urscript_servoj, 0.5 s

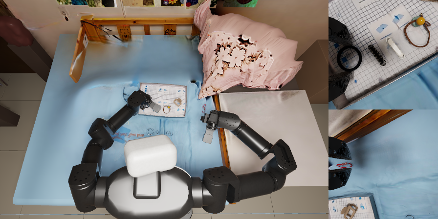R joints -45 -75 57 -117 45 -28 65, 422 -317 200, 34 -3 -94, 26 96 6, 16. L joints -55 12 -65 -54 -48 6 -66, 594 77 73, 26 -2 -97, -78 58 -22, 52. Camera -1 -46 1320, 40 -1 -91, 0 -100 1
servoj([-0.7918, -1.3113, 0.9985, -2.0406, 0.7837, -0.4871, 1.1394]) # right
rq_move(209) # right
servoj([-0.9621, 0.2140, -1.1316, -0.9432, -0.8291, 0.1020, -1.1557]) # left
rq_move(111) # left

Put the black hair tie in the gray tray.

rq_move(208) # right
servoj([-0.9616, 0.2059, -1.1371, -0.9367, -0.8372, 0.1060, -1.1564]) # left
rq_move(73) # left
